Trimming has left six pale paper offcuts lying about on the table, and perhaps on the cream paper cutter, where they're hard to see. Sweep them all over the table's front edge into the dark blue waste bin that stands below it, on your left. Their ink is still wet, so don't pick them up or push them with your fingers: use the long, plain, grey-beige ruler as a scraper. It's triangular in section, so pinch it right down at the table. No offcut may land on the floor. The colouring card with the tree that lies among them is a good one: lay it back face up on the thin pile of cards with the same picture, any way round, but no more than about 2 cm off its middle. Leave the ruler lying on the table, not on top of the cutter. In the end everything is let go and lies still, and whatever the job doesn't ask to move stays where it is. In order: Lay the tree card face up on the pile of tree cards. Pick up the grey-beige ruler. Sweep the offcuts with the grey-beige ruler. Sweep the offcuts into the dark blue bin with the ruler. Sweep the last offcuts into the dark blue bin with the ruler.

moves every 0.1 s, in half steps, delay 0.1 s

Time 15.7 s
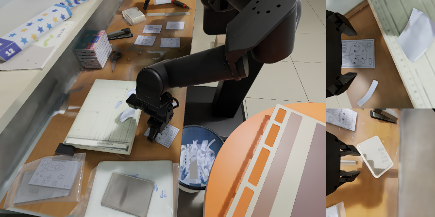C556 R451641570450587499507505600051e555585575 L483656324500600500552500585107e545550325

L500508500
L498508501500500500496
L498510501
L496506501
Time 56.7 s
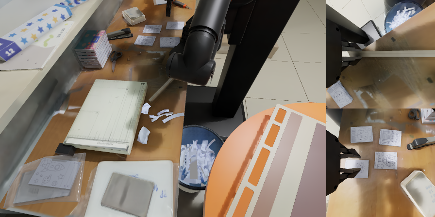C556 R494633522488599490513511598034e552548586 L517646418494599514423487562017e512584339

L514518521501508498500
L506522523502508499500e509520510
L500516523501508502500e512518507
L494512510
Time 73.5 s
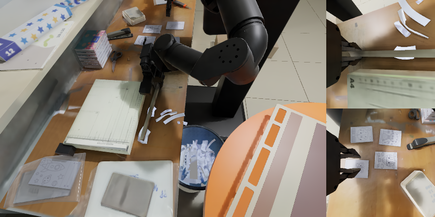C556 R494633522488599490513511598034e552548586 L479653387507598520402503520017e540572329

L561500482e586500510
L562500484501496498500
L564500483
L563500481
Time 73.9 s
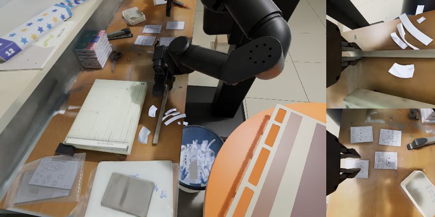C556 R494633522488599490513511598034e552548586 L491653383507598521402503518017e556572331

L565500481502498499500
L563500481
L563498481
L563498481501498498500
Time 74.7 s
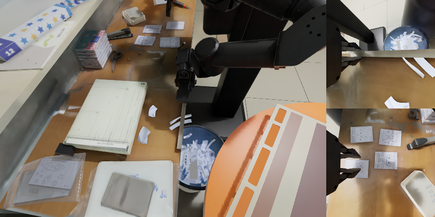C556 R494633522488599490513511598034e552548586 L512651377508597523401504516017e580561339

L462482504501504504500
L466486505
L466488505
L464488503e458504476
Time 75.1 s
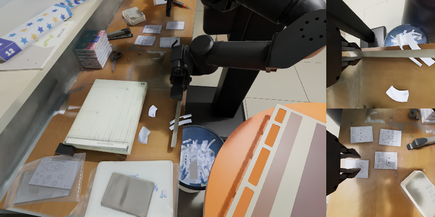C556 R494633522488599490513511598034e552548586 L506648378508597524402504517017e576563337

L470492504e461498479
L478494502498504501500
L482494501
L484494500
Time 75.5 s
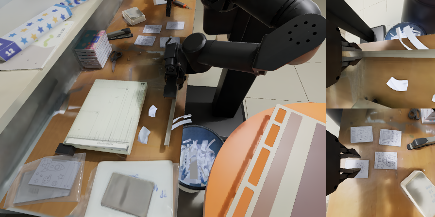C556 R494633522488599490513511598034e552548586 L501646379508597524402504518017e570563334

L484494500
L484494500
L484496500
L488496501
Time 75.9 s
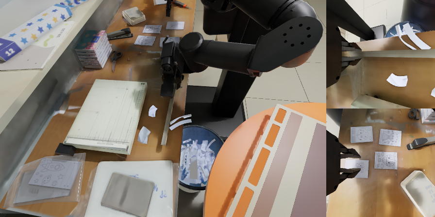C556 R494633522488599490513511598034e552548586 L498645379508597523402504519017e567564333

L494498500
Le492492494
Le493492496
hold
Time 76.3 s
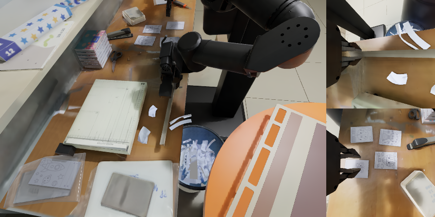C556 R494633522488599490513511598034e552548586 L497645379508597524402503519017e566564332

hold
hold
L493502504
L486506508499502498500
L474512517499504496500
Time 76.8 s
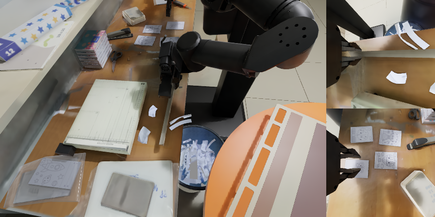C556 R494633522488599490513511598034e552548586 L497645379508597523402504519017e563564331

L465518524498504494500
L460520527498506494500
L459520525498506494500
L460514521499504496500e427516497
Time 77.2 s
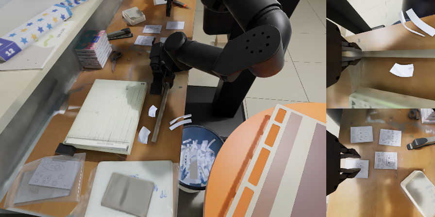C556 R494633522488599490513511598034e552548586 L490649384513597522403508521017e548566328

L459510517e443520503
L459506517502502499500
L458502513
L459502509e465518507
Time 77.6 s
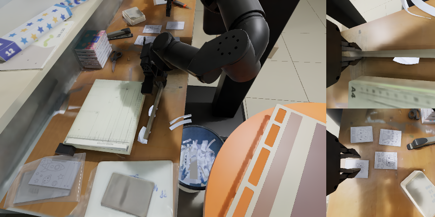C556 R494633522488599490513511598034e552548586 L482651388515596522403510523017e535568327

L460502506e481536513
L462500512
L463498510
L476500504e497534513
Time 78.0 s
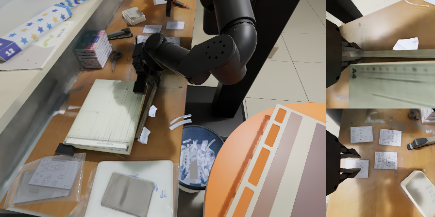C556 R494633522488599490513511598034e552548586 L475651389515596522403510524017e529572329

L480500503e504538514
L482502509
L479500506
L487500506
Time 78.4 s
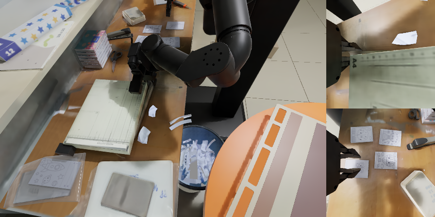C556 R494633522488599490513511598034e552548586 L471651390515596522403510523017e528577331

L488502503
L488506503
L492506502
L499504502502500499514
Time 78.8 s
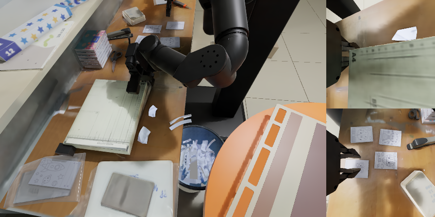C556 R494633522488599490513511598034e552548586 L468652390515596522403510523017e527578332

L501504502
L501504502500500500514
L501502502498500501506
L500502500491494506500
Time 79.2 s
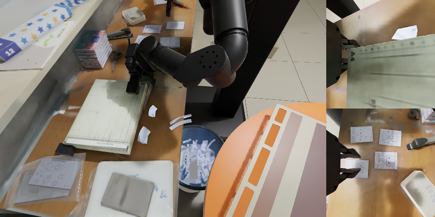C556 R494633522488599490513511598034e552548586 L468652390515597521403510523032e527579332

L500502500484490510500
L502502501479490514500
L503502503475488515500
L506504507480492511500e469504508
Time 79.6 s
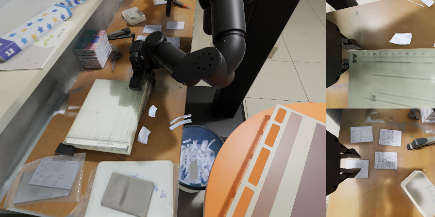C556 R494633522488599490513511598034e552548586 L467653388505600507401504514033e525580333

L505504511489496507500e468496504
L501498502493500504500
hold
hold
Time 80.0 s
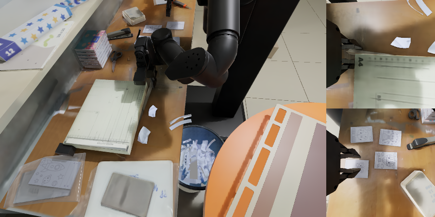C556 R494633522488599490513511598034e552548586 L468653389500600500401500511033e521581335

hold
hold
L502500499500498500493
L504502499500498500493
L510502497502498499487
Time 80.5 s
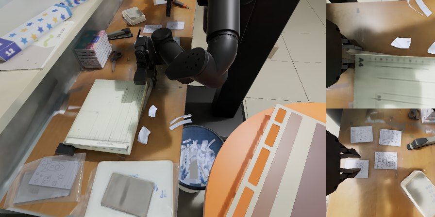C556 R494633522488599490513511598034e552548586 L468653389500600500401500510030e521581335

L515502496502496499491e496478491
L521500494500496500492e493474489
L525498493
L530500494
